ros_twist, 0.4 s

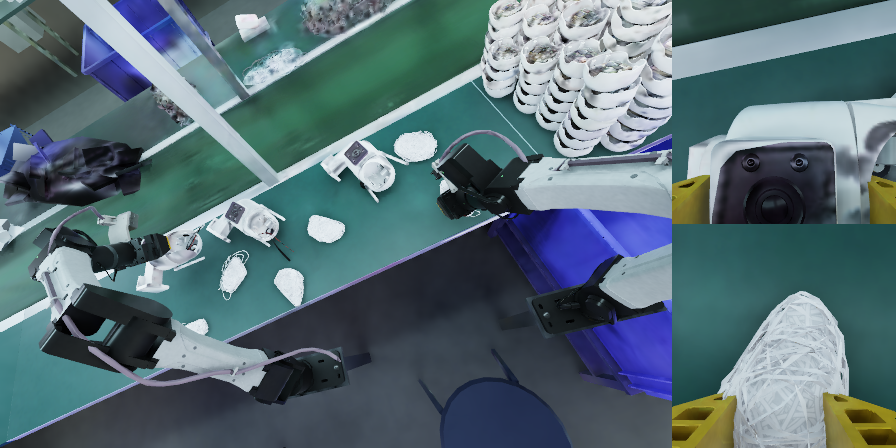R 293 -157 44, 45 11 -89, 29 -96 2, 38. L 390 622 150, 46 0 -89, -4 -100 -2, 69. Camera 6 6 719, 43 18 -89, -22 -93 -29

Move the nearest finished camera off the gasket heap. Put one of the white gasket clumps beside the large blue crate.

right_twist: {linear: {x: 0.039, y: -0.138, z: -0.008}, angular: {x: 0.01, y: 0.00, z: -0.01}}
right_gripper: {position: 0.000}
left_twist: {linear: {x: 0.035, y: 0.073, z: -0.046}, angular: {x: 0.09, y: -0.03, z: 0.10}}
left_gripper: {position: 0.029}
